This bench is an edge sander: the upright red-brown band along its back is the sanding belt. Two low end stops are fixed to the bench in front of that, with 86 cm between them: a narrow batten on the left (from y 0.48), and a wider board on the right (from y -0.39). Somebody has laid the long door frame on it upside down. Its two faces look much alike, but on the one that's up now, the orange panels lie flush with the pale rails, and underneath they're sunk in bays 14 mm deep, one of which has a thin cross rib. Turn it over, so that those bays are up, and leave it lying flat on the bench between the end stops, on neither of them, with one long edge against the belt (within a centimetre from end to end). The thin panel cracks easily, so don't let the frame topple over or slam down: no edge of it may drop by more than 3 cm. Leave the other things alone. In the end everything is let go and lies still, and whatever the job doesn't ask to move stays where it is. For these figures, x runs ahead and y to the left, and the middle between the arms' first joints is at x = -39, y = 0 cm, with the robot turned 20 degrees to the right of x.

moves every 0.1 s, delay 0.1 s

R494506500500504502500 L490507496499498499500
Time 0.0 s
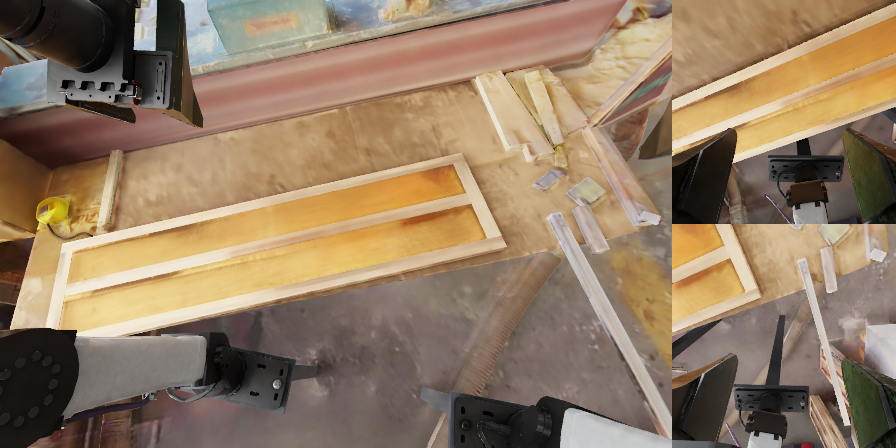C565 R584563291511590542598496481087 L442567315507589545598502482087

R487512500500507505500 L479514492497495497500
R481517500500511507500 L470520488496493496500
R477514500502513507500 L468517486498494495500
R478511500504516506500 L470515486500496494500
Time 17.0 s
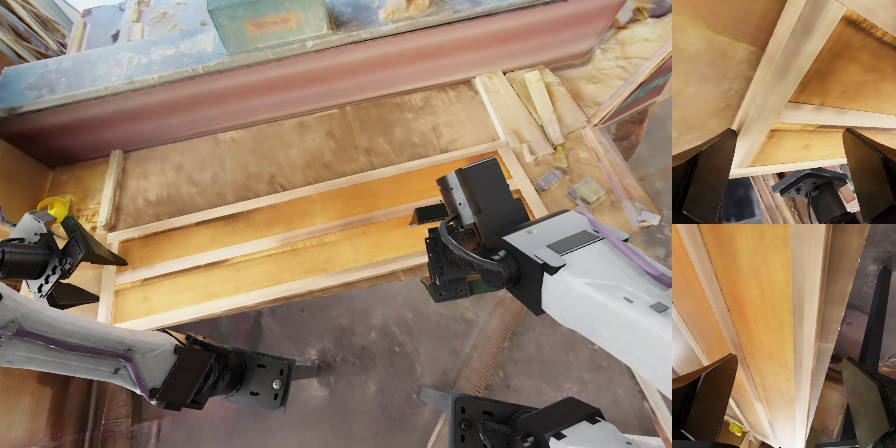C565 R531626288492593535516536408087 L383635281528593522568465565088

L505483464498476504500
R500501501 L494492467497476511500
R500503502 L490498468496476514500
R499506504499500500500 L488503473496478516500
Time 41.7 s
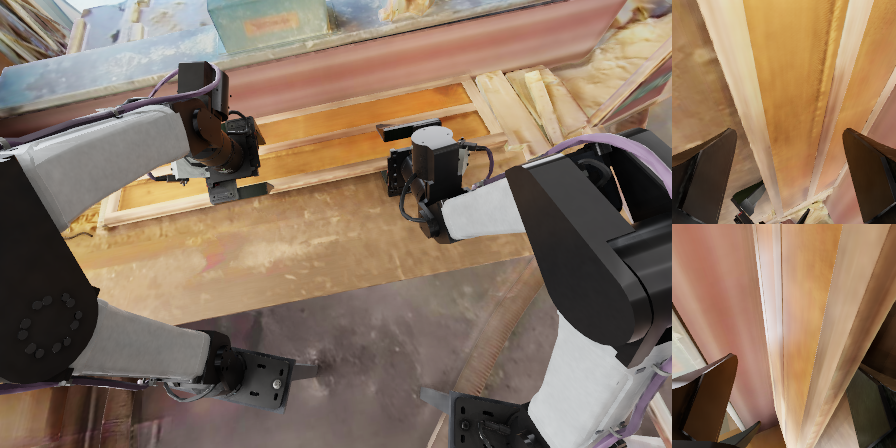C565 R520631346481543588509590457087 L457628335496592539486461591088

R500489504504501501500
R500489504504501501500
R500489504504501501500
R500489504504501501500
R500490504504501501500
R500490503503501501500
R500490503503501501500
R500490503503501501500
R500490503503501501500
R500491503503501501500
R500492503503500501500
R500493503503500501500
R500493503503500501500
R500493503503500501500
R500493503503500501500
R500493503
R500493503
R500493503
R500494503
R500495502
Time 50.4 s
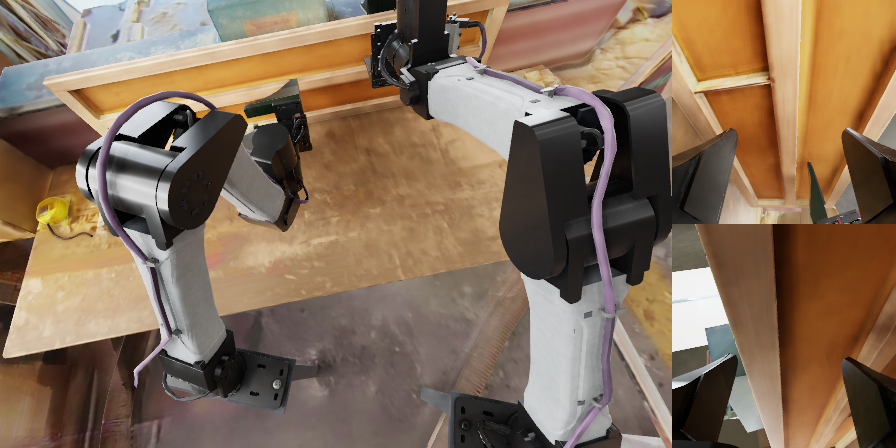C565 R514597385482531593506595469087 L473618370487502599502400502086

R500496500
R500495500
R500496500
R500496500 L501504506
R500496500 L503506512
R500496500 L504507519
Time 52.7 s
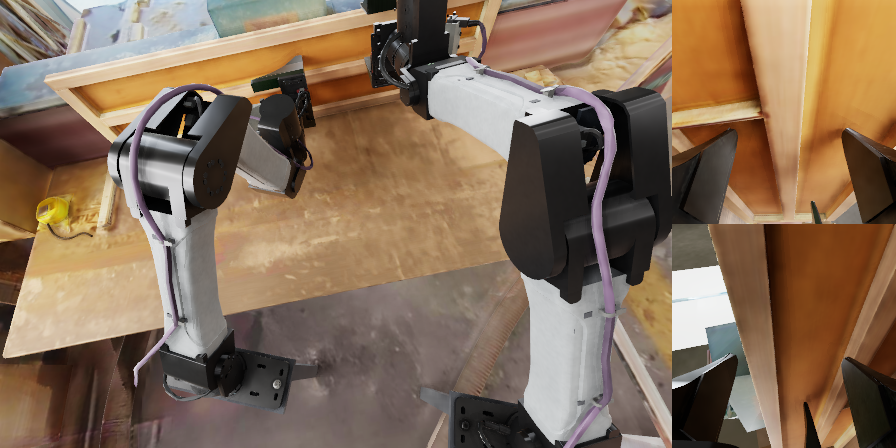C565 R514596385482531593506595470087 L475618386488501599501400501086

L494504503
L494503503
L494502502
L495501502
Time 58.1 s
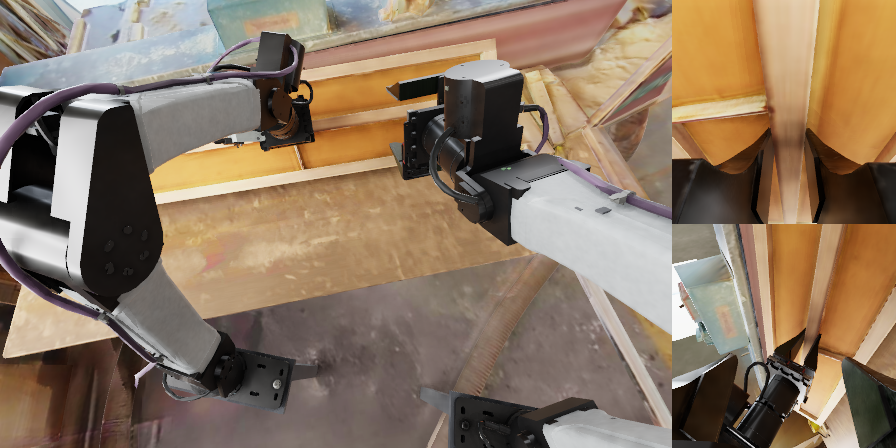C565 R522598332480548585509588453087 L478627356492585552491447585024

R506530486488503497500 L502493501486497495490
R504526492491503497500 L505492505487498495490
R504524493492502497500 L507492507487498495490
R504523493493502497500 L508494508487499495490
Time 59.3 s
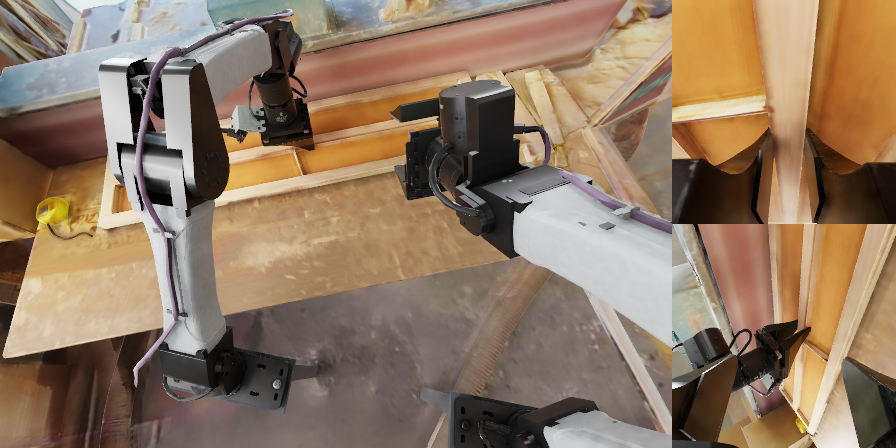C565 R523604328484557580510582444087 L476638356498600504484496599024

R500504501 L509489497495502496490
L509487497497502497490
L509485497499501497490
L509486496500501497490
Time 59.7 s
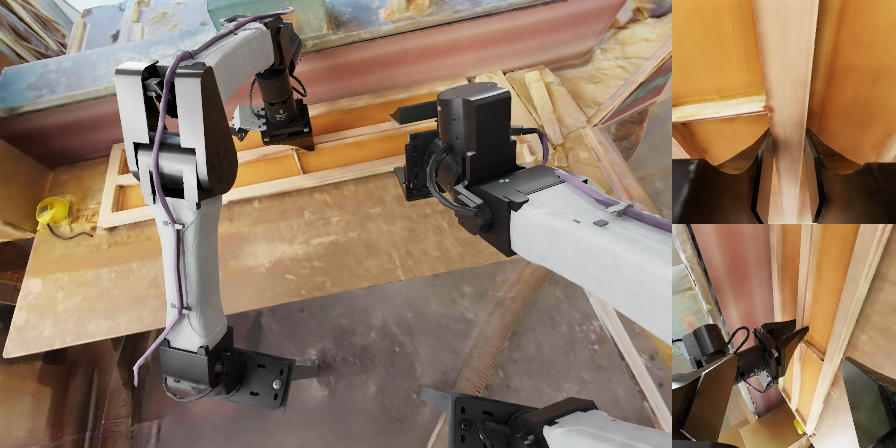C565 R523605328484558580511581443087 L476639357499600498484502599024

L509486496500501497490
L509486496500501497490
L509486496500501497490
L508487497501501497490
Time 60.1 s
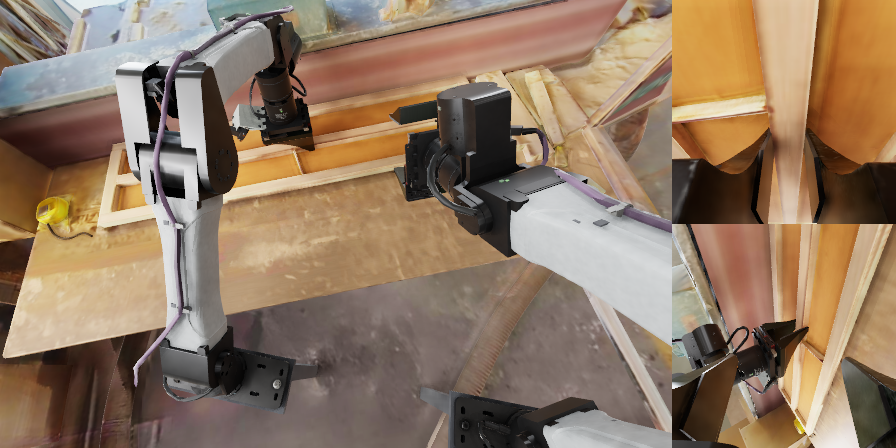C565 R523605328484558580511581443087 L477638356499600497484503599024

L506489498
L505490500
L505490500
L504490500
L504490500
L504491500
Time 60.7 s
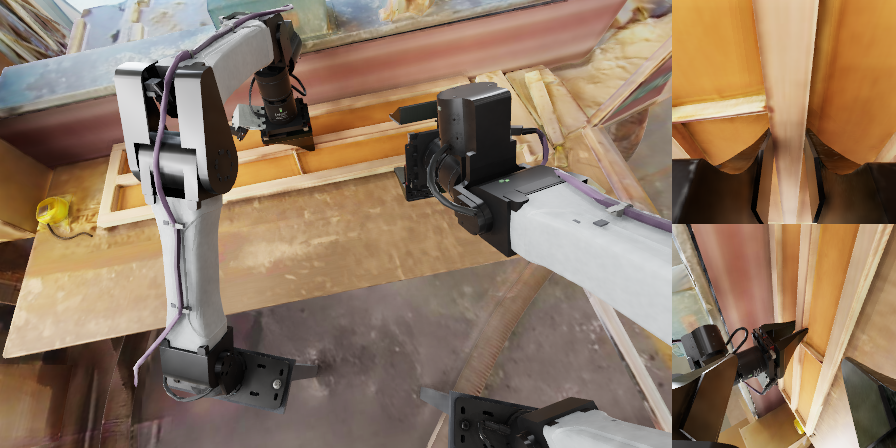C565 R523605328484558580511581443087 L477637356500600497484503599024

L502494500
L498498501
L495502501501500504490
L494504500500500504490
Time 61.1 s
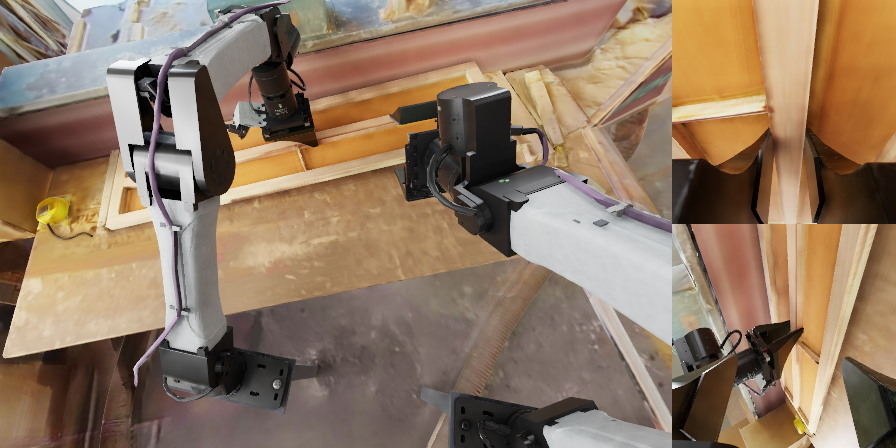C565 R523605328484558580511581443087 L479634356505600498484503599024

L494504500500500504490
L495504500500500504490
L495504500500500504490
L496504500500500503490
L496503500
L497503500
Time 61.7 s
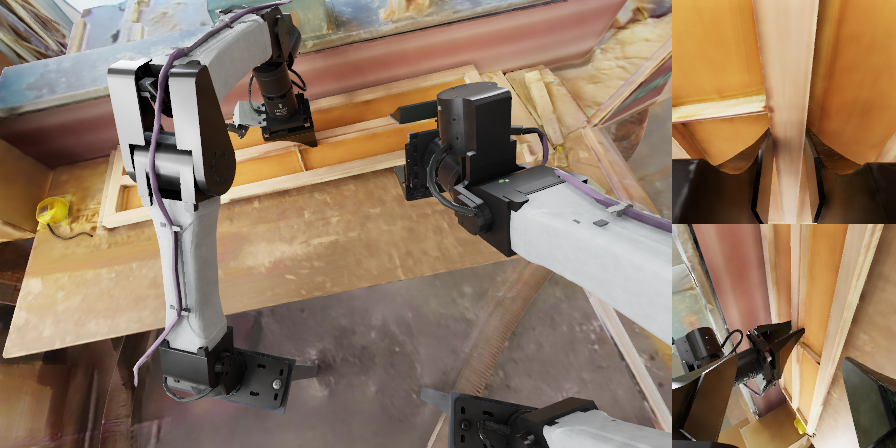C565 R523605328484558580510582443087 L479635356503600498484502599024

L499502501
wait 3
L499504502
L498506503
L498510504
L498513505
L498516506
L498518507
L499518507
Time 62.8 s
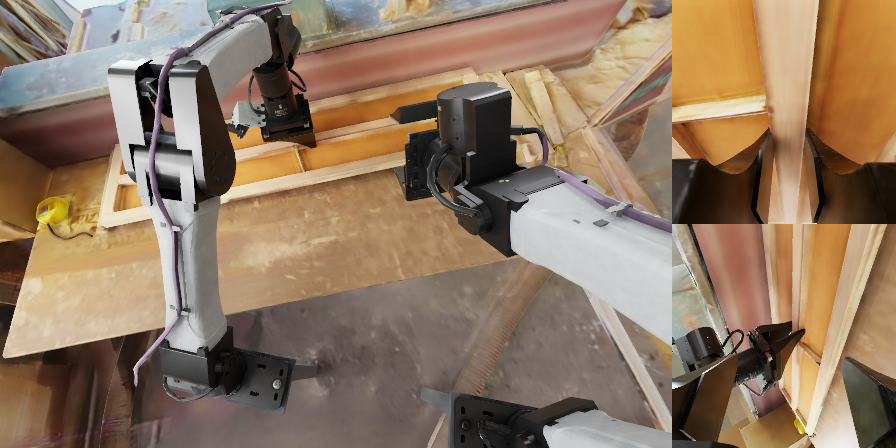C565 R523605328484558580510582443087 L478635356502600498484502599024

L499521508
L498523509
L498523509
L498524510
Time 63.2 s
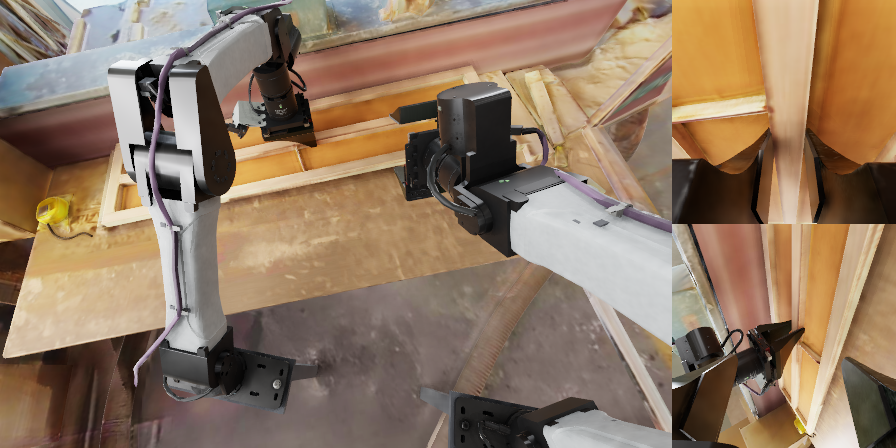C565 R523605328484558580510582443087 L478635356502600499484502599024

L498525511
L498522511
L498518512
L498515512
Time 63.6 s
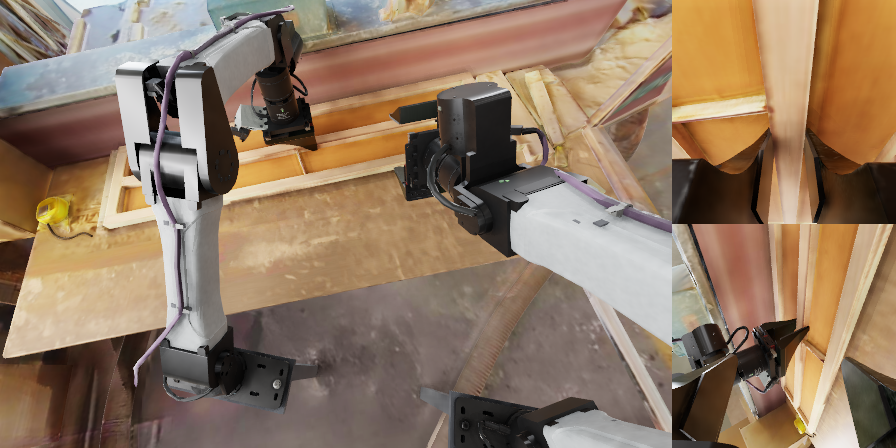C565 R523605328484558580510582443087 L478638356502600497484503599024

L498514512
L498514512
L498515512
L498513510
L499509507
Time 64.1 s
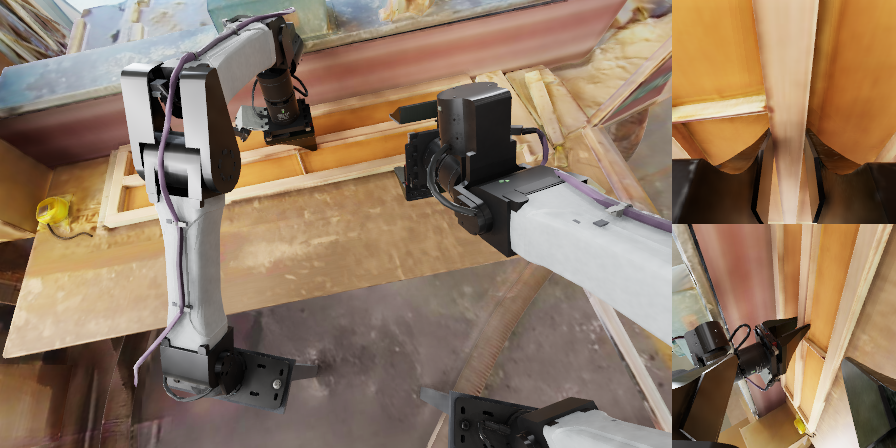C565 R523605328484558580510582443087 L478639357501600497484503599024

L500507506
L500507506
L500507505
L500506505
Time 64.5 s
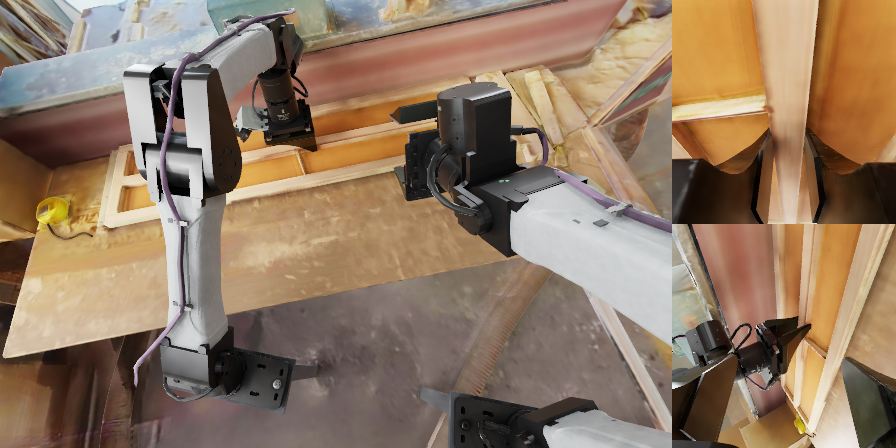C565 R523605328484558580510582443087 L478640357501600496484504599024

L500507505
L500507505
L500506505
L500506505
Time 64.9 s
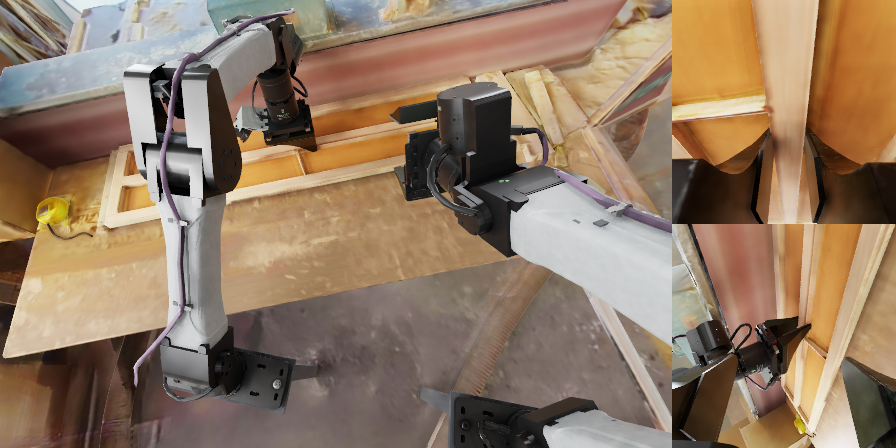C565 R523605328484558580510582443087 L478640357502600496484504599025

L500505505
L500505505
L500505505
L500505505
L500505505
L500505505
L500505505
L500504505
L500504505
L500504505
L500504505502501501514
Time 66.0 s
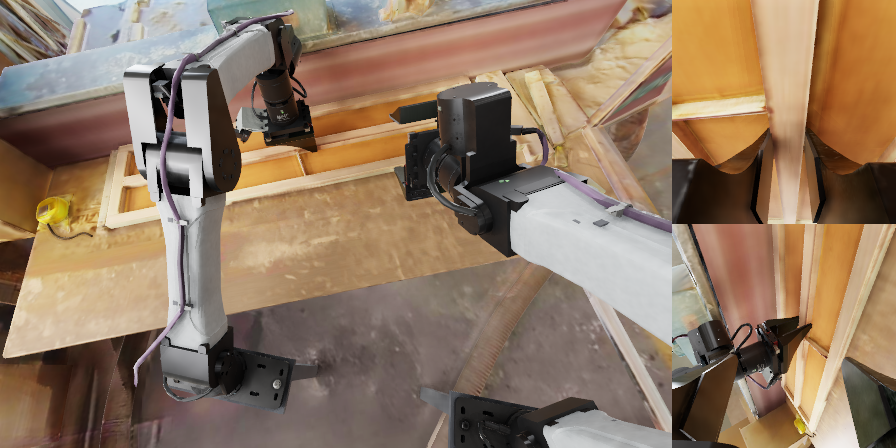C565 R523605328484558580510582443087 L478640357503600495484505599025

L500504504
L499503503502500501523
L500502496499498502512
L500496493498498502516
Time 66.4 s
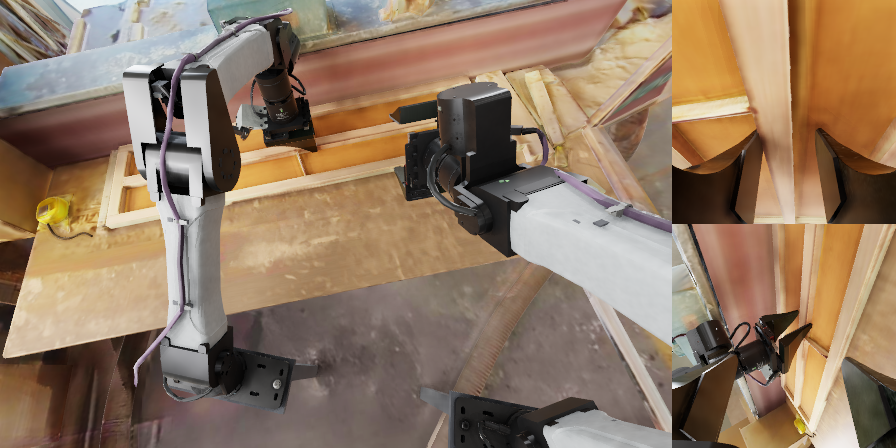C565 R523605328484558580510582443087 L477640359503600499487502599046

L500489492498498502509
L500477491498498502509
L500466490498498502500
L497454480499498502500
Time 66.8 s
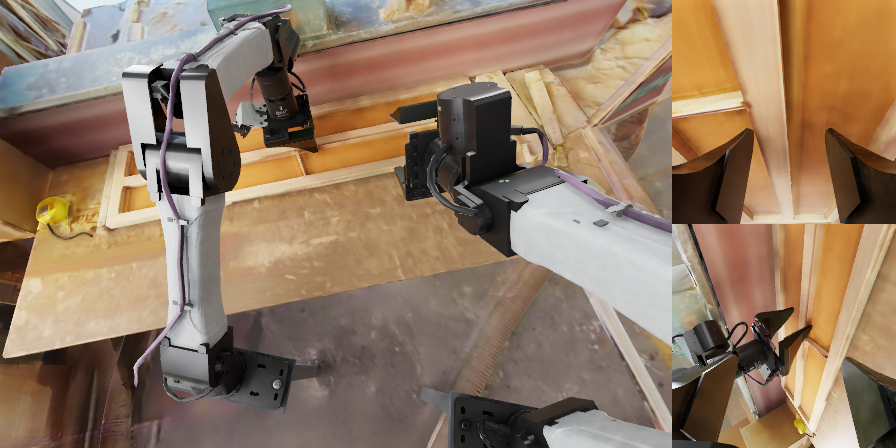C565 R523605328484558580510582443087 L478638361504600501487499599060

L493447468499498503500
L487436453501498504500
L488448454499497505500
L486448451501498505500
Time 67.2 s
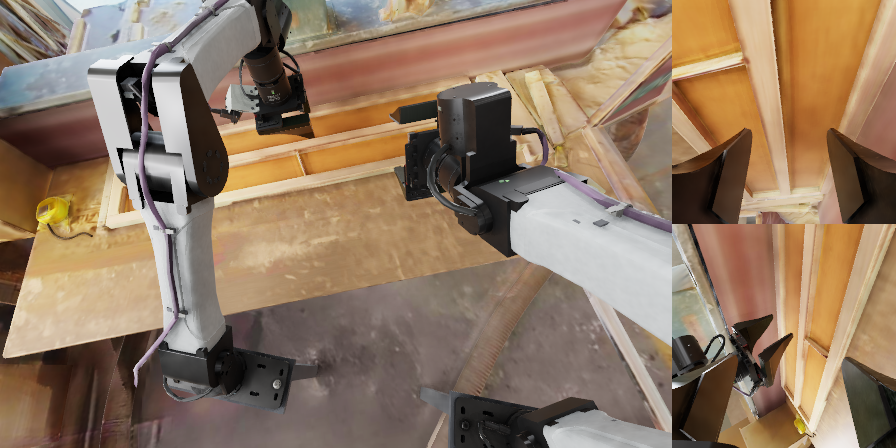C565 R523605328484558580510582443087 L477625360505599510487491599062

L485458452501498505500
L484463447500498505500
L487471458500498505500
L491481469498498504500
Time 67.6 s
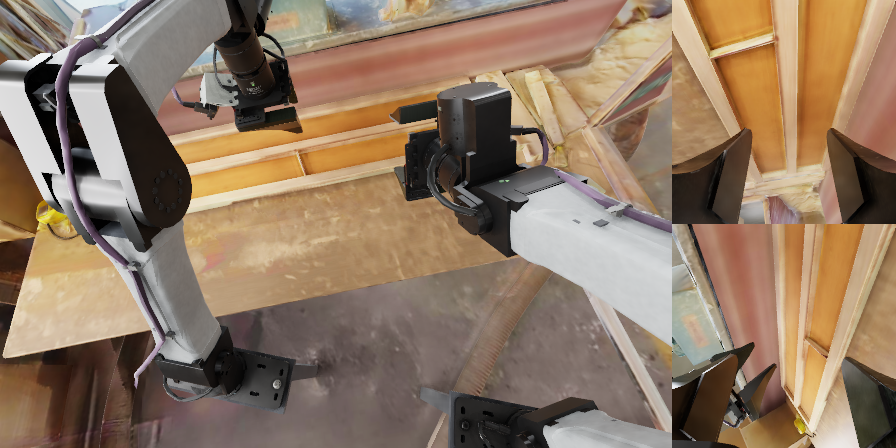C565 R523605328484558580510582443087 L474611352503598518486483598062

L494496474495499504500
L495504474492499504500
L496504474492499504500
L496504474492499503500
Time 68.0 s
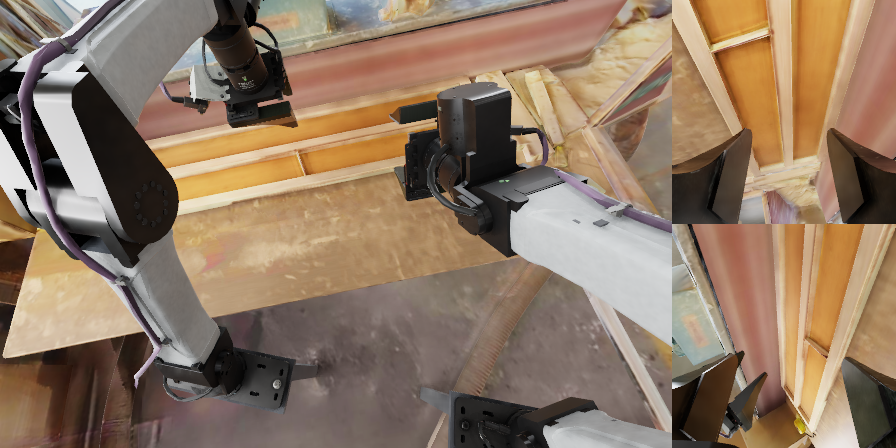C565 R523605328484558580510582443087 L473608351502598521486479597062

L497501476493499503500
L498498481495499502500
L498496485496499501500
L499498488496499501500
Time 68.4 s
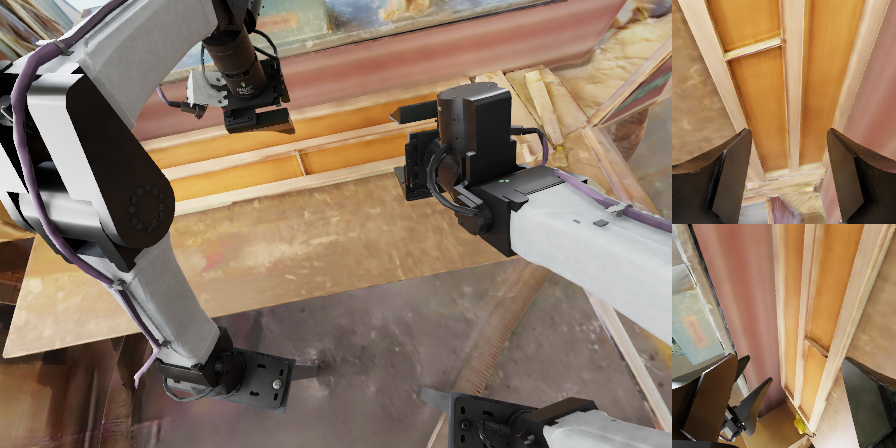C565 R523605328484558580510582443087 L472608348500598519486481597062

L500501491496499500500
L500503495497499500500
L501502498
L502502500
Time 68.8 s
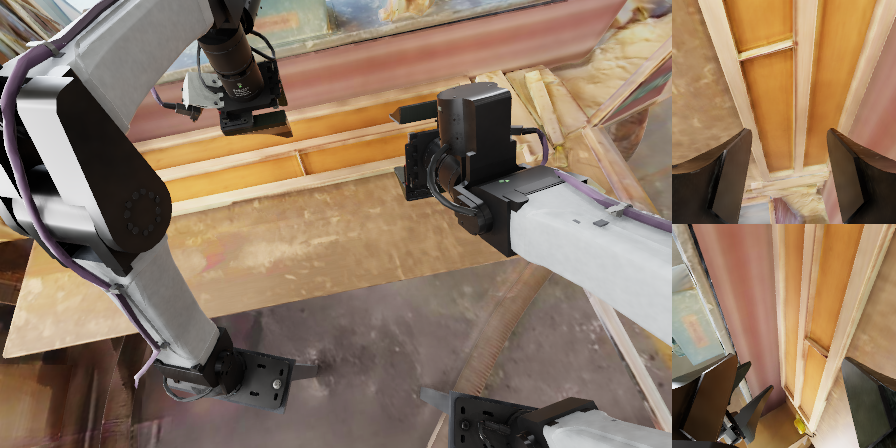C565 R523605328484558580510582443087 L471608345499599516485484598062

L502502501
L502502501
L502502501
L501502501
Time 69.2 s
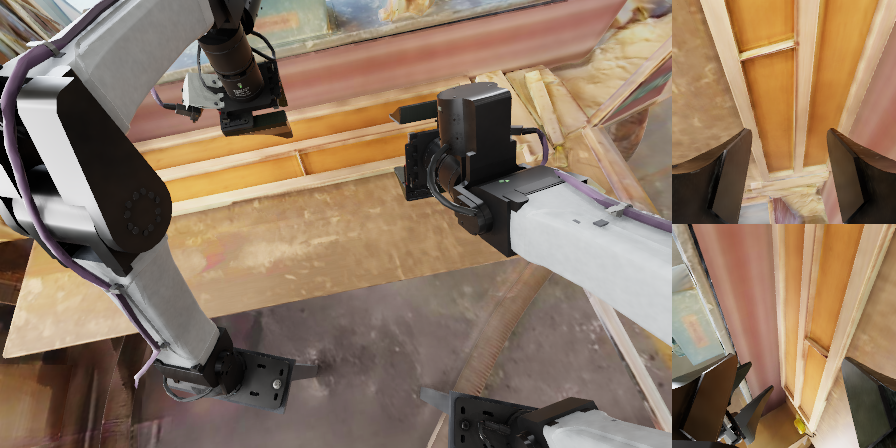C565 R523605328484558580510582443087 L471608345499599515485485598062

L501502501
L501502501
L501501501
hold
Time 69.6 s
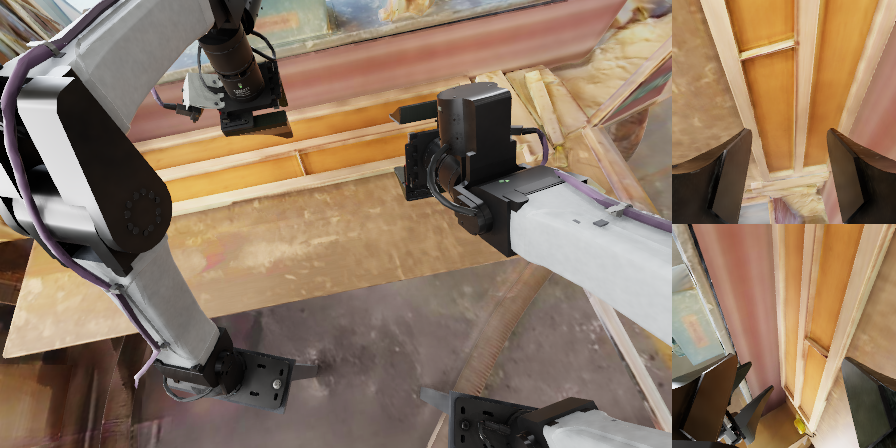C565 R523605328484558580510582443087 L471608345499599515485485598062

hold
hold
hold
hold
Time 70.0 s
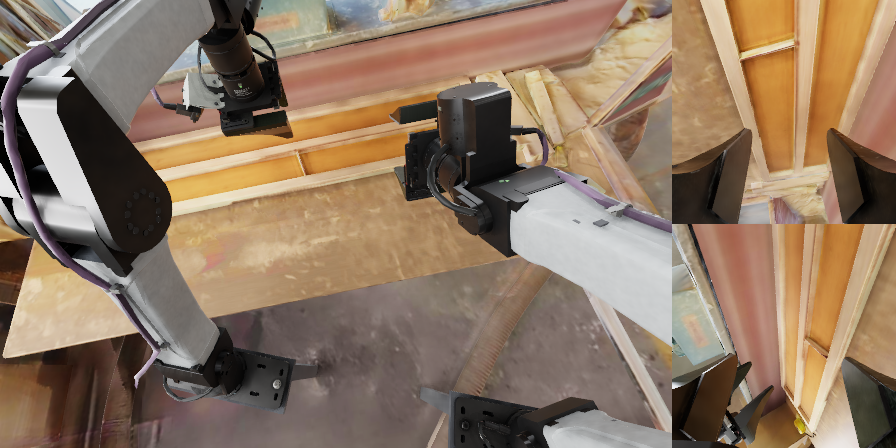C565 R523605328484558580510582443087 L471608345499599515485485598062

hold
hold
hold
hold
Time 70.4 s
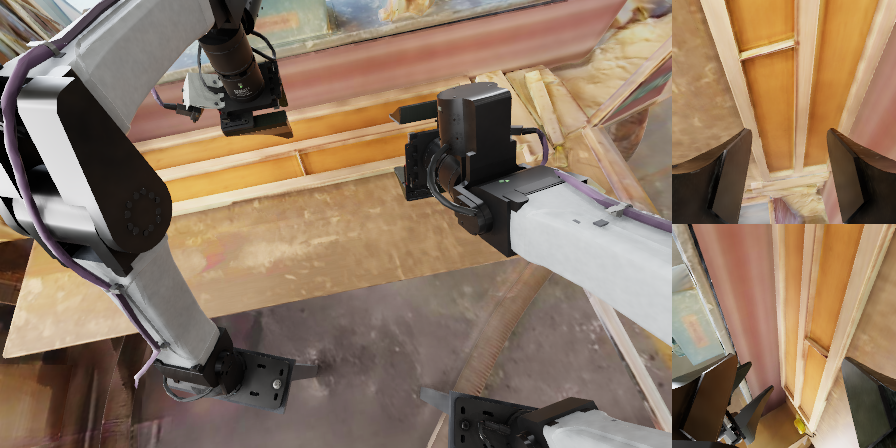C565 R523605328484558580510582443087 L471608345499599515485485598062

done
